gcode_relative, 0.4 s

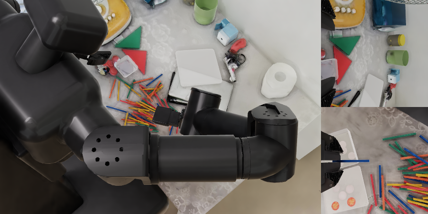R 260 -218 54, 0 1 -100, 86 52 1, 4. L 265 215 138, 80 -15 -58, -16 -99 3, 82. Camera -55 -411 1307, 24 27 -93, 74 -67 0

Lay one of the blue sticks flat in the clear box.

T1 G91 G1 X15.3 Y-24.6 Z-3.7 A0.3 B0.2 C14.7 S0.0
